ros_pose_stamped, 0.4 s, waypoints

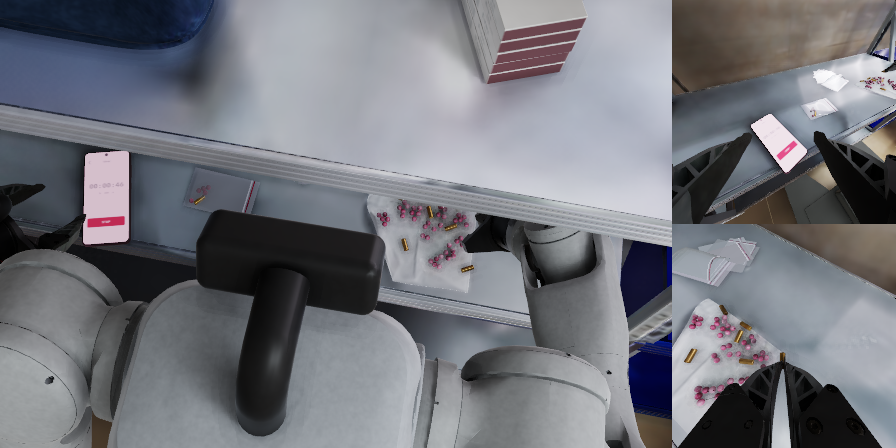R 398 -200 29, 45 32 -83, 61 -79 2, 6. L 254 399 139, 74 -33 -59, -41 -91 0, 82. Camera -87 -63 1232, 33 6 -94, 19 -98 0
right_pose: {position: {x: 0.3983, y: -0.1996, z: 0.0289}, orientation: {x: -0.906, y: -0.311, z: -0.276, w: 0.084}}
right_gripper: {position: 0.0059}
left_pose: {position: {x: 0.2536, y: 0.3992, z: 0.1387}, orientation: {x: 0.872, y: -0.185, z: 0.443, w: 0.095}}
left_gripper: {position: 0.0822}

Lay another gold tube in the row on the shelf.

right_pose: {position: {x: 0.3153, y: -0.3006, z: 0.0225}, orientation: {x: -0.948, y: -0.131, z: -0.289, w: 0.003}}
right_gripper: {position: 0.0020}
